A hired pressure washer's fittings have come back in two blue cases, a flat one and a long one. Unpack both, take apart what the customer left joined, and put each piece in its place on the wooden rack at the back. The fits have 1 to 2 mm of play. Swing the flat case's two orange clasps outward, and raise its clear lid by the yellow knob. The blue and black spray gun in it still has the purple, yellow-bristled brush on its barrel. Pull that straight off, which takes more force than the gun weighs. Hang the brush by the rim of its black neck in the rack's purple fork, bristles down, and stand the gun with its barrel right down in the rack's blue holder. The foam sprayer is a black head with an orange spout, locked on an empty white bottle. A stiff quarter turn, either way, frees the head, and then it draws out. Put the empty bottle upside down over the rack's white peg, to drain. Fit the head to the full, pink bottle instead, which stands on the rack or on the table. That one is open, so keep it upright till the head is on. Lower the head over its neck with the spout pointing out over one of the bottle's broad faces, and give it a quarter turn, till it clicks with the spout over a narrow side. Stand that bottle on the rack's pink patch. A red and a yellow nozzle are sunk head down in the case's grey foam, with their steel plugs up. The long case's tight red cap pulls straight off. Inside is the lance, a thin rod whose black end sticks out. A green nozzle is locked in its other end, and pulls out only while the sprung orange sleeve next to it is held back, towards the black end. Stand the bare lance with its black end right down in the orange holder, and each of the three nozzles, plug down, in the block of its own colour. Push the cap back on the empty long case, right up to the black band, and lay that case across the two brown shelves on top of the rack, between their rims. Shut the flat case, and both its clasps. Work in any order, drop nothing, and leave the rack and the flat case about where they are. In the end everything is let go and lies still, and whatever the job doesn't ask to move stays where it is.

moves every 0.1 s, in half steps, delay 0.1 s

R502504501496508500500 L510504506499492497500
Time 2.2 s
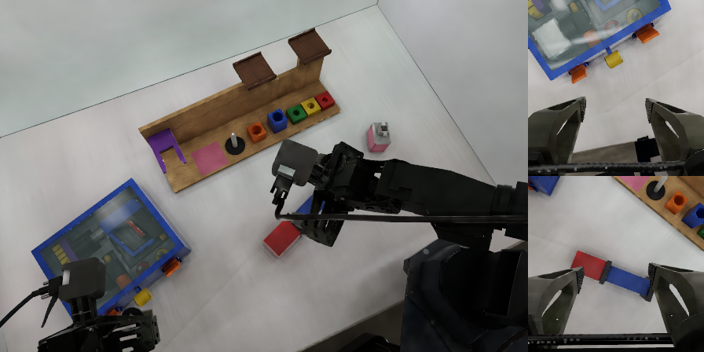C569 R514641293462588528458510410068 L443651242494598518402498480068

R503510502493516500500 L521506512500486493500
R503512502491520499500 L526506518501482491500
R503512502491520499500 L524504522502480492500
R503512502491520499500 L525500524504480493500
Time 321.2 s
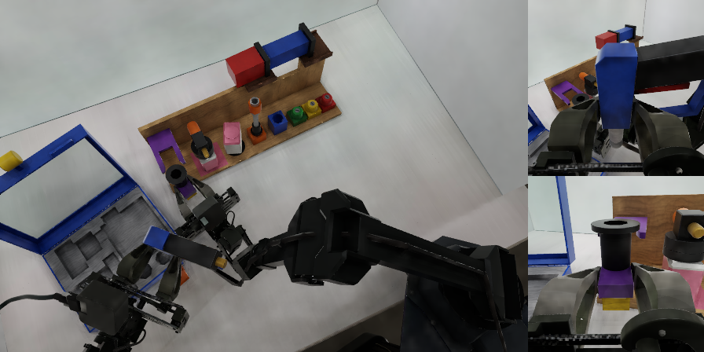C569 R453675313438504578422498438030 L464632272534526591406500535032

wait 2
R498500503
R498502508
R495500513
R496500519
R497498521
R498498527
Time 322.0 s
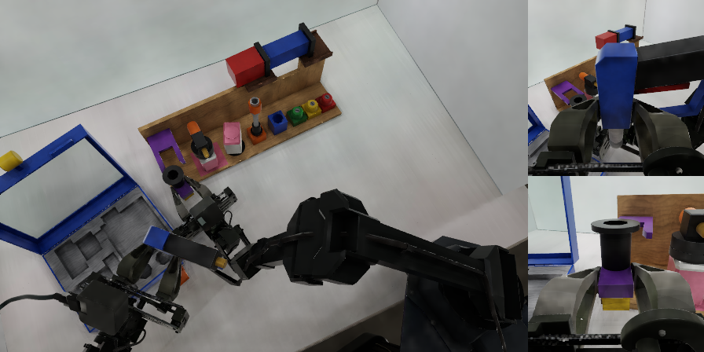C569 R451675313437504577423498437030 L464632272534526591406500535032

R498498527
R496498526
R496498523
R497500524
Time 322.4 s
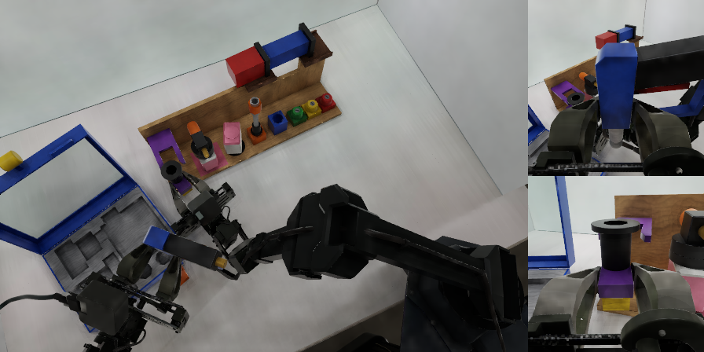C569 R450675316437504577423499437030 L464632272534526591406500535032

R496498523
R496498526
R495498525
R492498525
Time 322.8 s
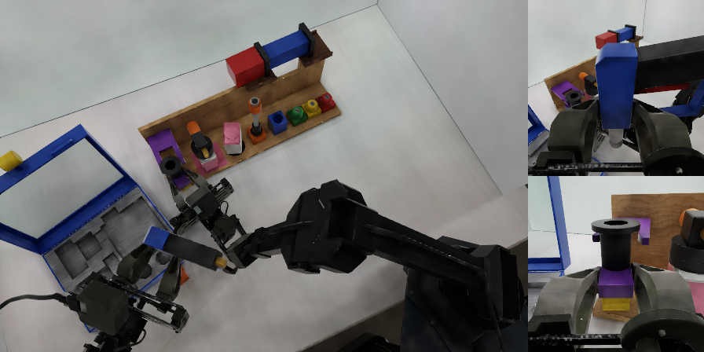C569 R449676319437504578422499437030 L464632272534526591406500535032

R492500525
R488498523
R492498516
R494498518
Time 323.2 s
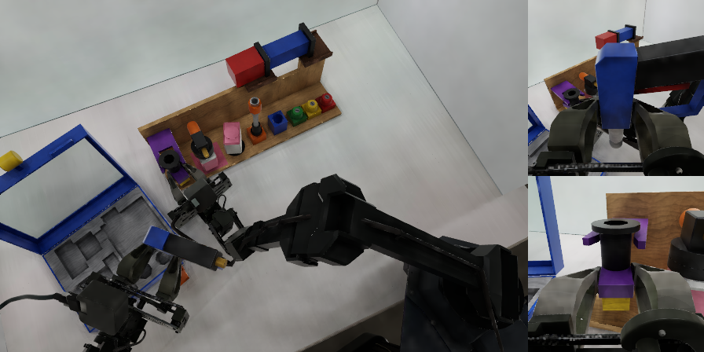C569 R448676322438504578422499438030 L464632272534526591406500535032

R494498518
R492496516
R496496511
R498496508
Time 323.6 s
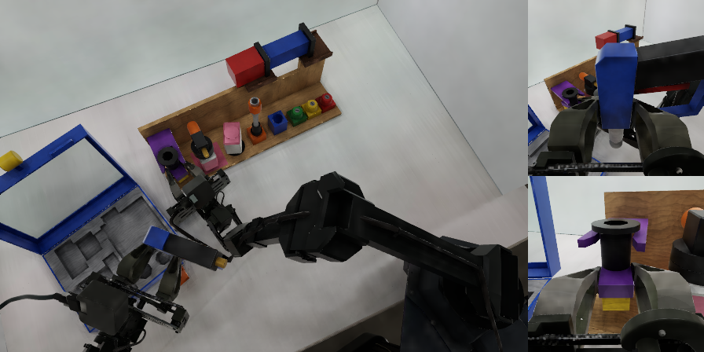C569 R447677324437504578422499437030 L464632272534526591406500535032

R499498506
R499502506
R500504507
R500504504
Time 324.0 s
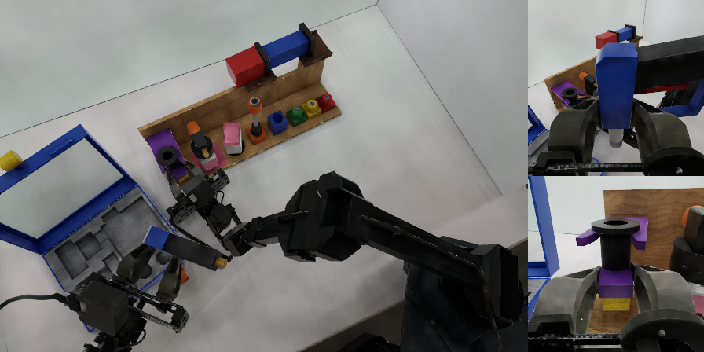C569 R447677324438504578422499437030 L464632272534526591406500535032

R500504504
R500504504
R501502503
R502502504
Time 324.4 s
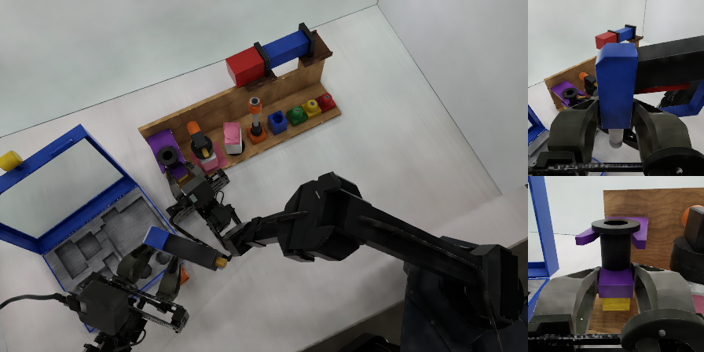C569 R447677325438503578422499438030 L464632272534526591406500535032

R501502503
R502502504
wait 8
R501502503500502500515
R501502503500500500515
R502502501500500500512
R499494502
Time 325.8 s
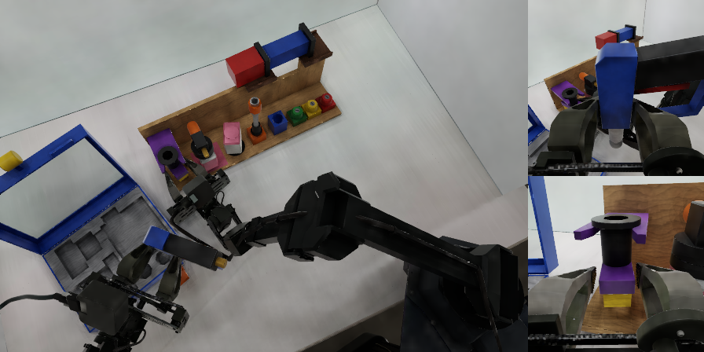C569 R447678325437504578422499437042 L464632272534526591406500535032

R498494499
R499494502
R499494502
R507494492
R512494479
R518494478
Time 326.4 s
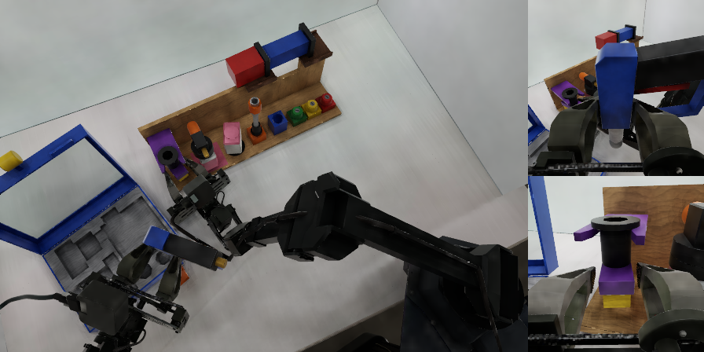C569 R448679324438503578422499438043 L464632272534526591406500535032

R516492470
R513486466
R511484469
R514484469
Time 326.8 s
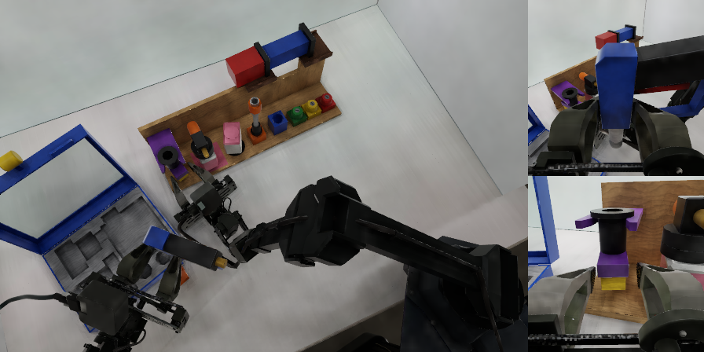C569 R451679321438504578422500438043 L464632272534526591406500535032

R517484468
R515484472
R506486478
R501488487
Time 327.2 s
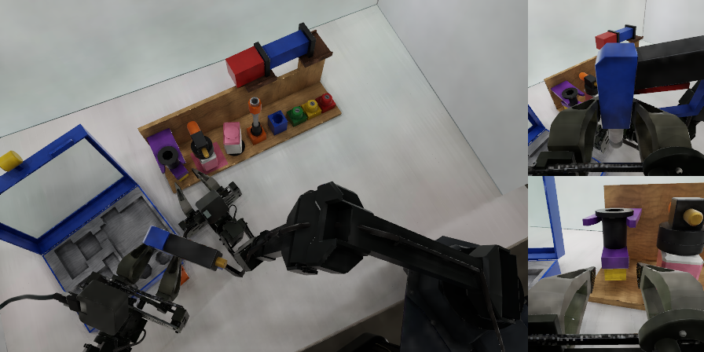C569 R454679317438504578422499438043 L464632272534526591406500535032

R511486493498498499500
R523484493496494495500
R529482494495492492500
R526486499498494492500
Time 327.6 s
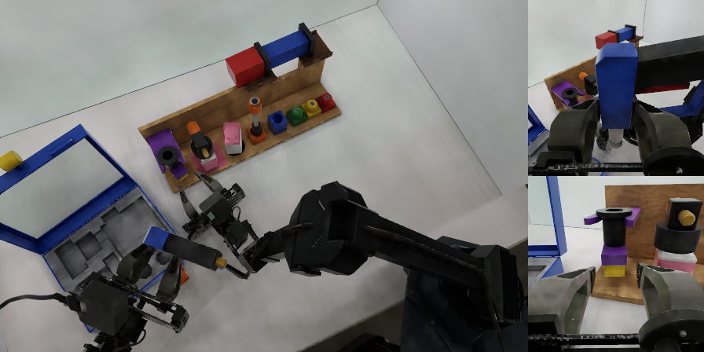C569 R456678315436506577423500436043 L464632272534526591406500535032

R527486505497496493500
R532488505497498493500
R534486506497498493500
R536486505495498492500
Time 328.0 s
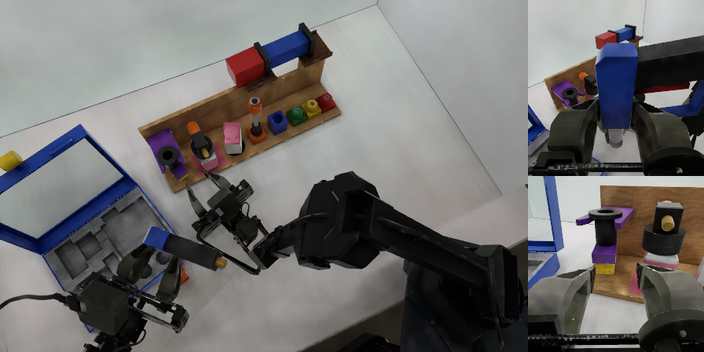C569 R461677316434510575425502434043 L464632272534526591406500535032

R536488505495496492500
R526490504496498495500
R525490505496498495500
R529490506496500495500
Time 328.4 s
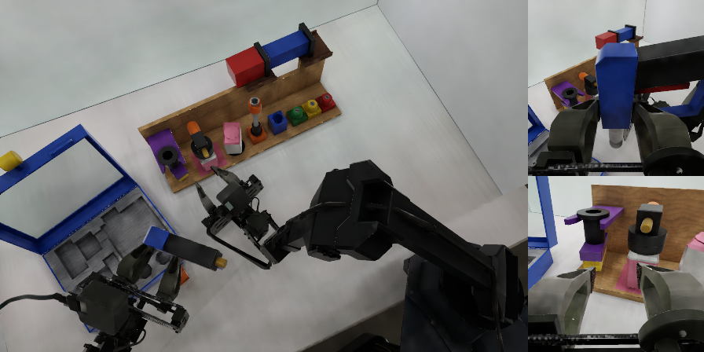C569 R465676317434513574426503433043 L464632272534526591406500535032

R535490507497500493500
R538490511497500493500
R538490511496500495500
R539490509496500495500
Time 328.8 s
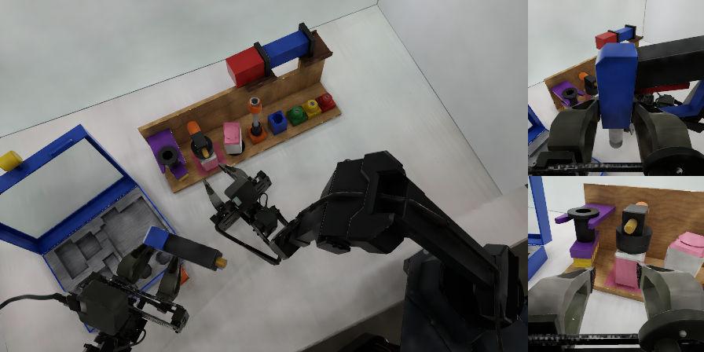C569 R471674319434517573427505432043 L464632272534526591406500535032

R535492507496500495500
R535494507496502495500
R535492507496502495500
R539494509496502495500
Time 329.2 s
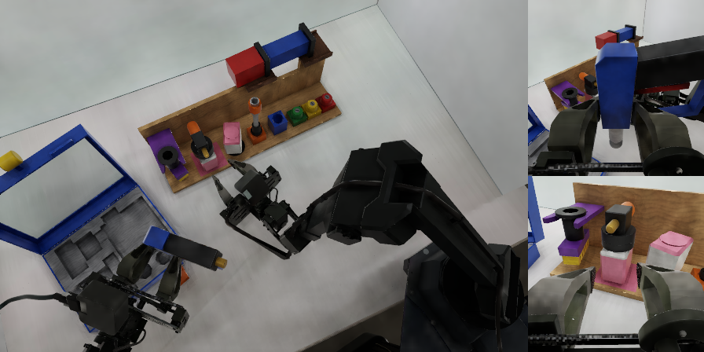C569 R476673320434520573426505432043 L464632272534526591406500535032

R539492509496502495500
R540494510496502495500
R539492509496502495500
R537494508496502495500
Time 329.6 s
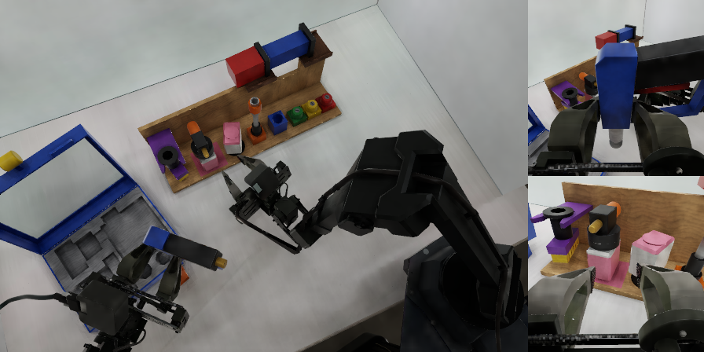C569 R481672322435522573426505433043 L464632272534526591406500535032

R537494508496502495500
R539494509496504495500
R539494509496504495500
R539496509495504497500
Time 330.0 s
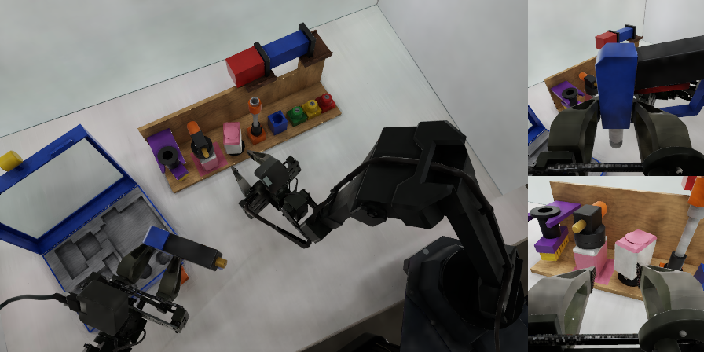C569 R486670324437524574425505434043 L464632272534526591406500535032

R542496508495504497500
R542496508496504495500
R540496507494504494500
R540498507496504495500
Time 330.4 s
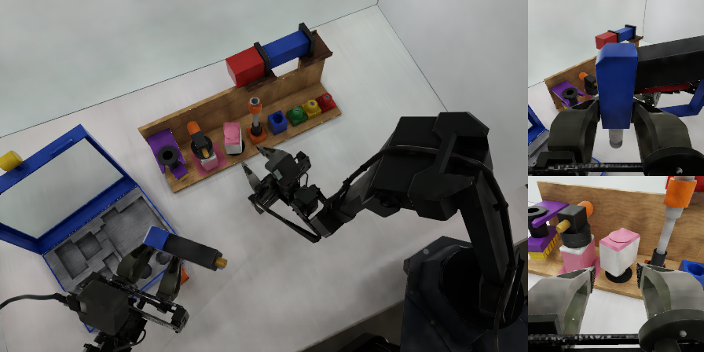C569 R492669326439526574424505435043 L464632272534526591406500535032

R540498507495504497500
R542498508495506497500
R540496510495506497500
R540496507496504495500
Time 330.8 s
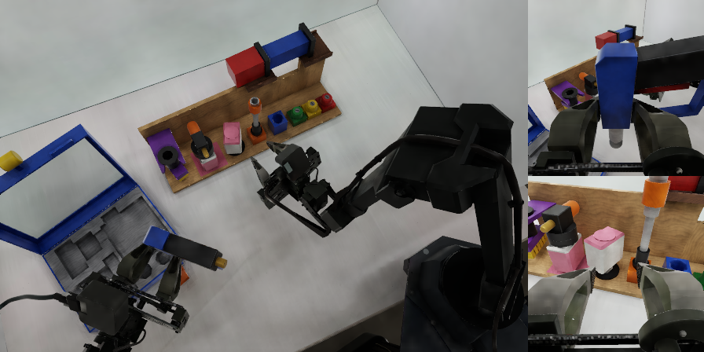C569 R497668329441528575422505437043 L464632272534526591406500535032

R542498508496504495500
R542500508495506497500
R542500508495506497500
R541498506497506498500
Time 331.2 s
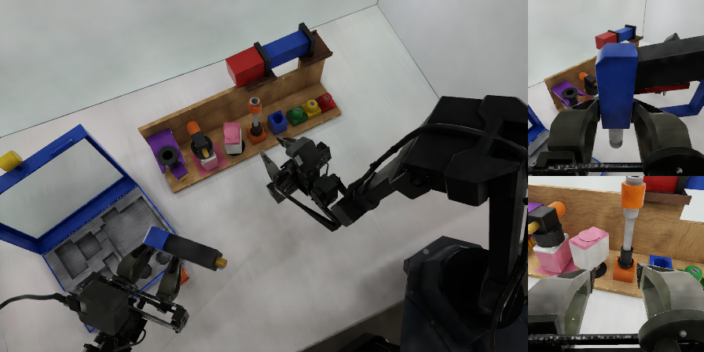C569 R502667331443530577421504439043 L464632272534526591406500535032

R542498508497506498500
R540498507497506498500
R540498507495506497500
R541498506495506497500
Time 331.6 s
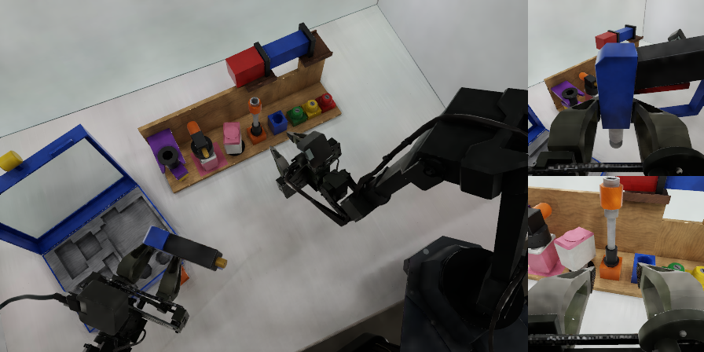C569 R508666333445530578419504442043 L464632272534526591406500535032

R541500506495506497500
R541502506495506497500 L506504506
R541500506497508498500 L510504515
R541500506497508498500 L515508518502500501490
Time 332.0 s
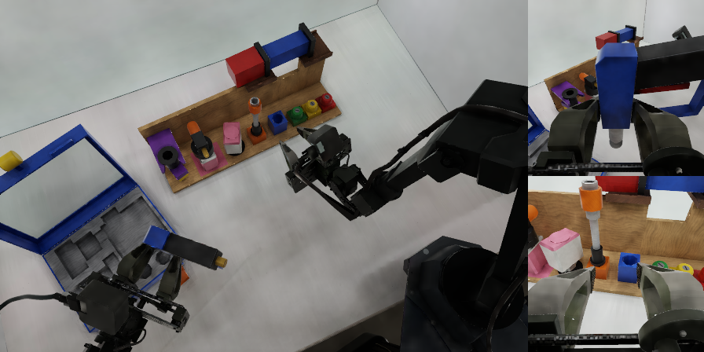C569 R513664336448532579417503444043 L464632272534525591406500535032

R539500505497508498500 L515510521
R541500506496508500500 L513508522
R541500506494508499500 L513506524503500499490
R541502506495506497500 L512508523
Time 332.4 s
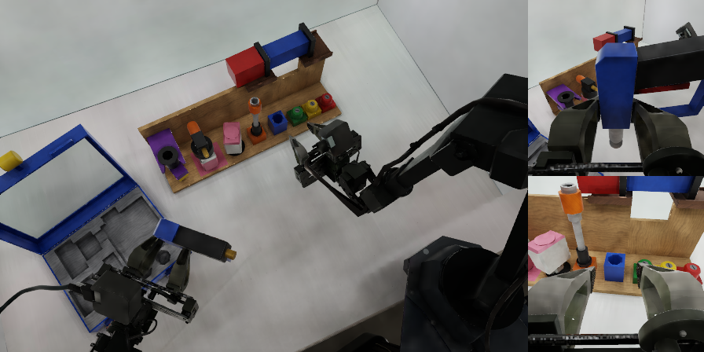C569 R519663338451532581415502448043 L467633276534525591406499535032

R541502506495506497500 L513506524502498501490
R540502503497508498500 L517508526502498501490
R542502504497508498500 L519508530503498502490
R540502503496508500500 L519510530
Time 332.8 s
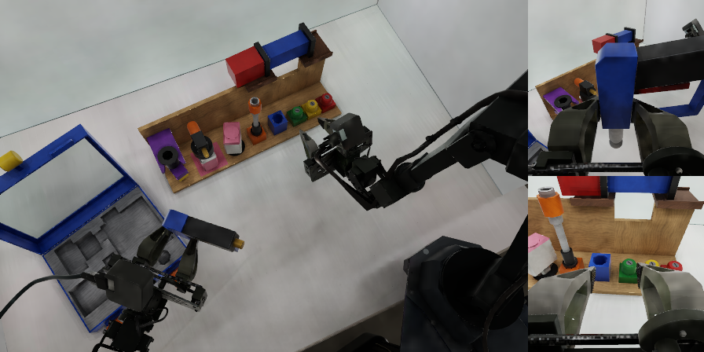C569 R524662340455533583413502451043 L469634279533524592406499534032

R541500506496508500500 L519510530503496502490
R539500505497508498500 L519508527
R538504502497506498500 L520508526
R537506501497506498500 L517506526502498504490
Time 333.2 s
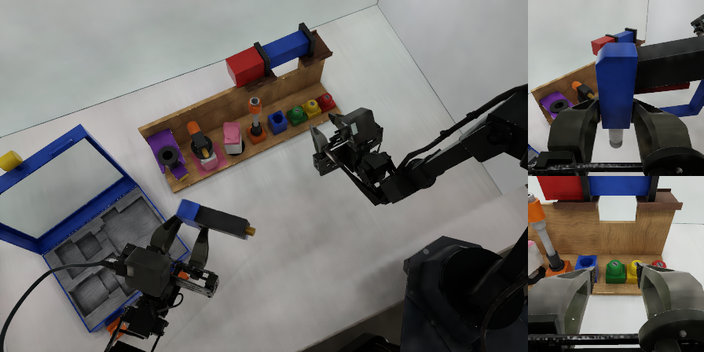C569 R530660343458532585411501455043 L473635284531523592405497532032

R537504501496508500500 L518508529504496505490
R532502501496508500500 L520508528502496504490
R532502501496508500500 L522508529502496504490
R532504501497506498500 L519506530502496504490
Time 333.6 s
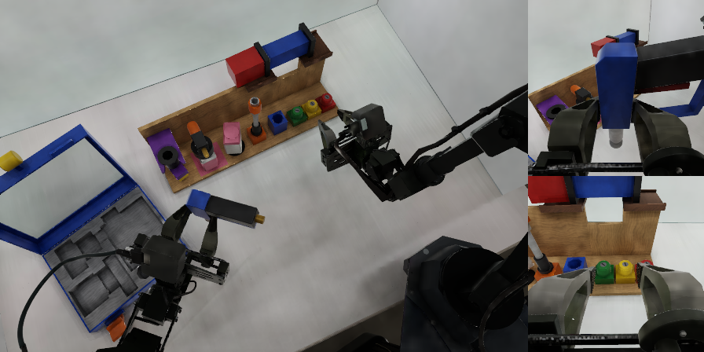C569 R534659344461532586409500459043 L476637289528522593405495530032

R535504500497506498500 L519508530502496504490
R537506501496506500500 L520510528502496504490
R527506498496506500500 L514506520
R525508497495506497500 L515504521502496504490
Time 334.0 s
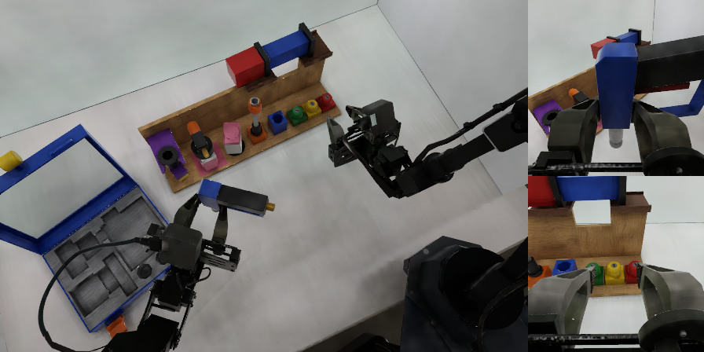C569 R540658347464532588407500462043 L479638293525521594404492528032

R521506496497504498500 L516504524504494505490
R525508497497506498500 L523506528504494505490
R530506497496506500500 L525506529502496504490
R529504499496506500500 L520504528502494504490
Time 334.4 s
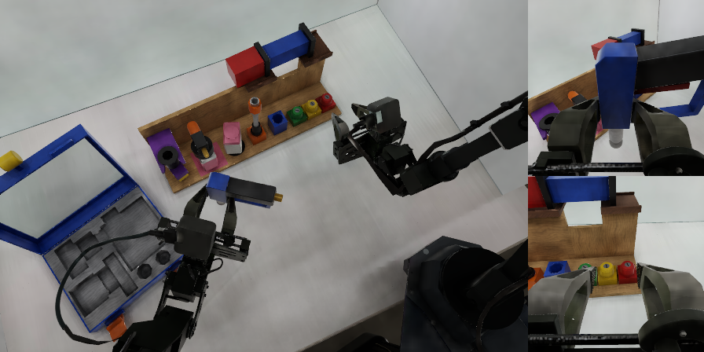C569 R542658347466532588407500464043 L482640297521520596403490524032

R531504500497506498500 L520506528502494504490
R529506499497506498500 L522506529503494507490
R522508494496504500500 L518504520
R520508493496504500500 L517502519502496504490
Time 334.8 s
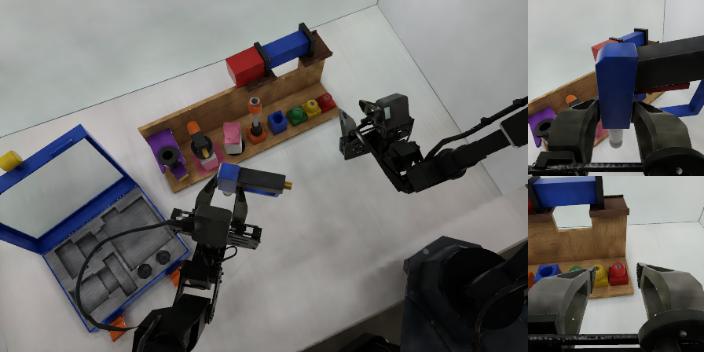C569 R546657349468532589406499467043 L485641302517520597403486520032

R522508494494504499500 L516504524502494504490
R524508495497504498500 L520504528502492504490
R524508495497506498500 L525504529502494504490
R524508495496506500500 L523504528503494502490
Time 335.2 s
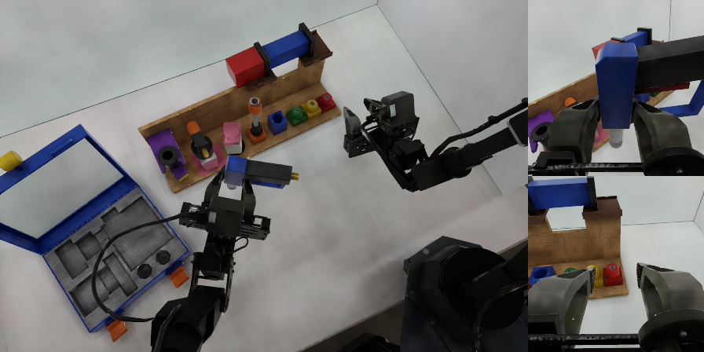C569 R548657350470532590405499468043 L487642305512519597402484516032

R524508495496504500500 L522506529503492502490
R525508497496506500500 L522502529503492502490
R520508493497504498500 L517498522503494502490
R517508494 L518500520502496501490
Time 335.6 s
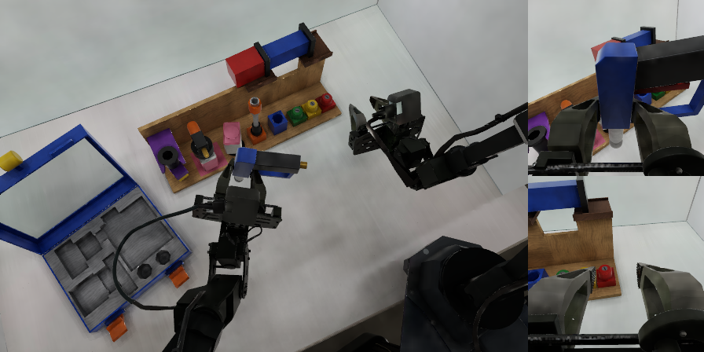C569 R551656351472531591404499471043 L491644310507519598402483510032

R520508493496504500500 L519500523502494501490
R522508494496506500500 L523500528503492502490
R522508494496506500500 L525500529503492502490
R522508494496504500500 L525502529502492501490
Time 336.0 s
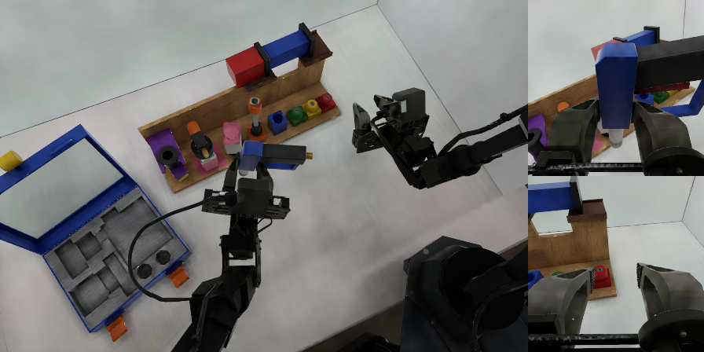C569 R553656351473531591404499472043 L493645314502518598402482505032

R524508495496504500500 L525498529502490501490
R524508495496506500500 L525500529502490501490
R516508493494504499500 L520498521
R510508492 L520496521503496499490
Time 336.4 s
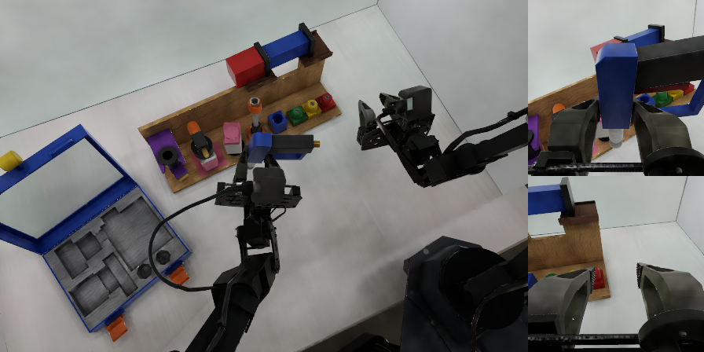C569 R556655352475531592403498474043 L496647318495518598402481499032

R508510491 L520496526503494499490
R506510490 L523498528503492499490
R506512490 L527498528501492498490
R506512490 L527496528502490497490
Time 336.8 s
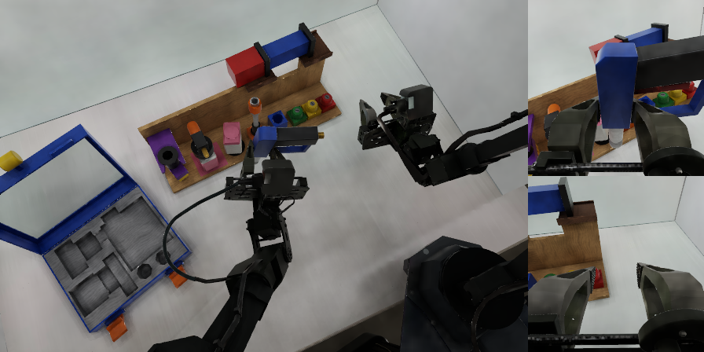C569 R557655352476532592403498475043 L499649322490518598402481494032

R505510491 L526496530502490497490
R503508495 L526496530502490497490
R501504498 L519490523504494498490
R501504498 L520490521504494498490
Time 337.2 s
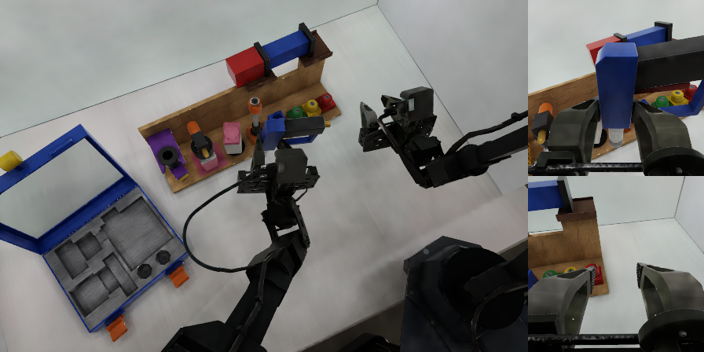C569 R557656351476533591403498475043 L502650327484519597402483487032

L521490527503494495490
L525492529503492495490
L526492530501492494490
L526492530501492494490
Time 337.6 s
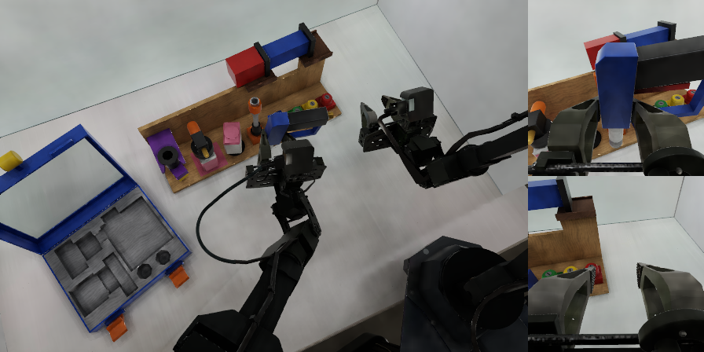C569 R557656351476533591403498475043 L505652331478520596403485481032

L526490530501492494490
L529490529502492492490
L528490531503492490490
L529490529503492490490
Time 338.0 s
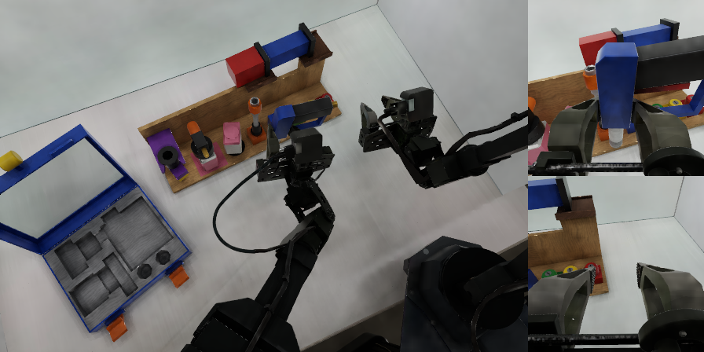C569 R557656351476533591403498475043 L508654335473522594404489475032

L528486531503492490490
L522482525502496492490
L522482525502496492490
L525482529503496490490
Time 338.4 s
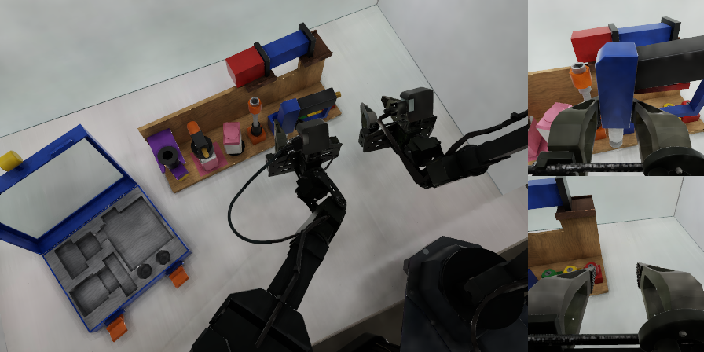C569 R557656351476533591403498475043 L511655339469524592405494469032

L528486531503494488490
L527482528502496489490
L514480527504498493490
L502478527
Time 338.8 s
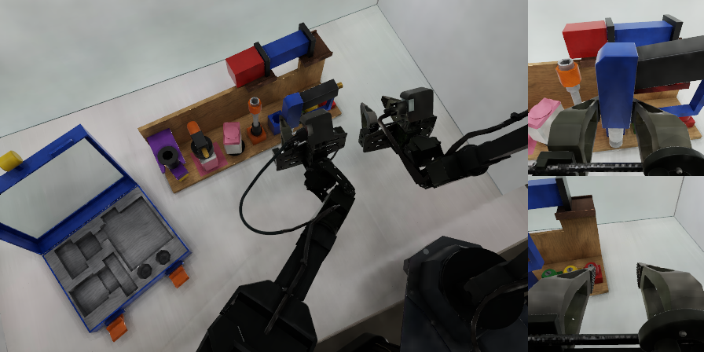C569 R557656351476533591403498475043 L514657343466528590406499465032

L495476527
L491478527
L483476529
L483474529
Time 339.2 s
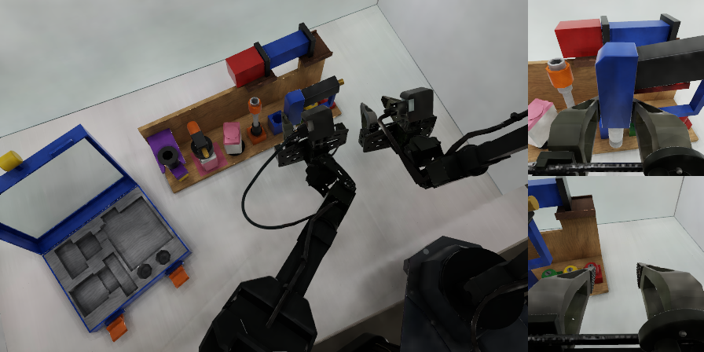C569 R557656351476533591403498475043 L514658346466528590406500465032

L486472527
L487472525
L491472523
L488472523
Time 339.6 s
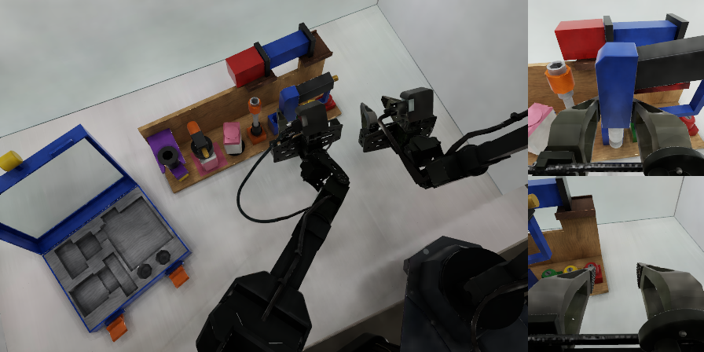C569 R557656351476533591403498475043 L512659348466528590406500465032

L489472522
L489474522
L488472521
L491470518
